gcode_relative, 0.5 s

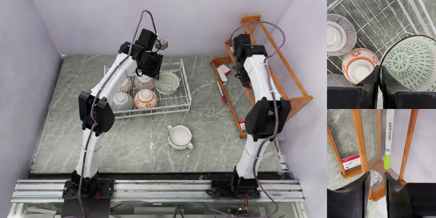R 407 -389 219, 27 -51 -82, 14 -82 55, 25. L 451 31 203, 40 -44 -81, -51 -83 20, 5. Camera -181 36 967, 52 -4 -85, -1 -100 4

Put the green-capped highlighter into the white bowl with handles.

T1 G91 G1 X3.7 Y-24.9 Z-16.4 A0.0 B-0.2 C-0.5 S24.0
T2 G91 G1 X16.2 Y-13.1 Z-37.9 A-0.1 B0.1 C0.1 S0.0
